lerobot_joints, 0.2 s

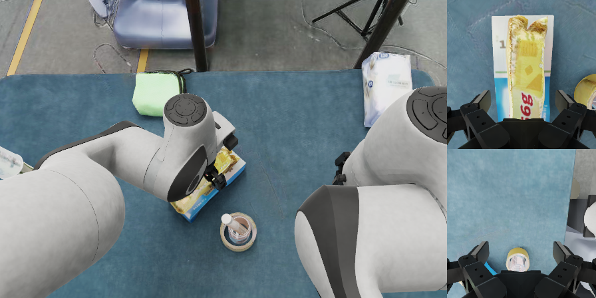R joints 0 -40 1 -153 -1 112 45, 330 -251 308, -2 -3 -100, -100 -1 2, 85. L joints -22 14 -4 -132 2 147 -26, 475 14 102, 1 0 -100, -73 -69 -1, 85. Camera 207 -53 880, 39 2 -92, -2 -100 -3
{"right_j1.pos": -0.4, "right_j2.pos": -39.6, "right_j3.pos": 1.1, "right_j4.pos": -152.5, "right_j5.pos": -1.1, "right_j6.pos": 111.5, "right_j7.pos": 45.2, "right_grip.pos": 100, "left_j1.pos": -21.6, "left_j2.pos": 14.0, "left_j3.pos": -4.5, "left_j4.pos": -132.1, "left_j5.pos": 2.1, "left_j6.pos": 146.6, "left_j7.pos": -26.2, "left_grip.pos": 100}

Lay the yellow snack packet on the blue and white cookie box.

{"right_j1.pos": -0.4, "right_j2.pos": -39.6, "right_j3.pos": 1.1, "right_j4.pos": -152.5, "right_j5.pos": -1.1, "right_j6.pos": 111.5, "right_j7.pos": 45.2, "right_grip.pos": 100, "left_j1.pos": -21.3, "left_j2.pos": 6.3, "left_j3.pos": -4.9, "left_j4.pos": -131.1, "left_j5.pos": 0.7, "left_j6.pos": 137.6, "left_j7.pos": -25.2, "left_grip.pos": 100}
